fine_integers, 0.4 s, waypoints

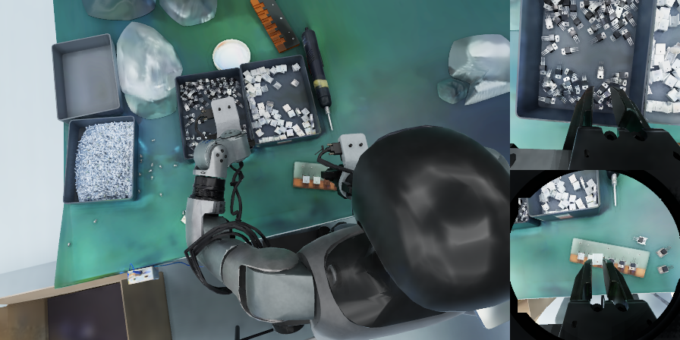R 184 -39 81, 47 9 -88, -9 -98 -15, 14. L 329 165 29, 49 2 -87, 4 -100 0, 23. Camera 38 160 756, 26 -5 -96, -19 -98 0
18401,-3916,8117,-29258,1908,-7224,1370,32855,16505,2887,-30286,-614,-7940,2300

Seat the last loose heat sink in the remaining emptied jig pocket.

17570,-4331,4722,-29652,4419,-7231,0,32948,16634,2969,-30280,-702,-8045,2212
